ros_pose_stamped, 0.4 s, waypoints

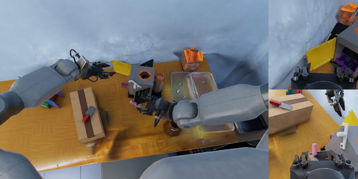R 444 -34 136, 50 50 -71, 84 -47 26, 55. L 651 89 150, 41 -63 -66, -86 -52 -4, 57. Camera 103 34 990, 44 -6 -90, -13 -99 0
right_pose: {position: {x: 0.4442, y: -0.0340, z: 0.1363}, orientation: {x: -0.773, y: -0.508, z: -0.371, w: 0.077}}
right_gripper: {position: 0.0548}
left_pose: {position: {x: 0.6514, y: 0.0890, z: 0.1502}, orientation: {x: 0.789, y: -0.456, z: 0.368, w: 0.185}}
left_gripper: {position: 0.0570}

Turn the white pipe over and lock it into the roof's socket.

right_pose: {position: {x: 0.5230, y: -0.1155, z: 0.2052}, orientation: {x: -0.777, y: -0.598, z: -0.192, w: 0.039}}
right_gripper: {position: 0.0563}
left_pose: {position: {x: 0.5500, y: 0.1020, z: 0.2366}, orientation: {x: 0.654, y: -0.532, z: 0.485, w: 0.233}}
left_gripper: {position: 0.0621}
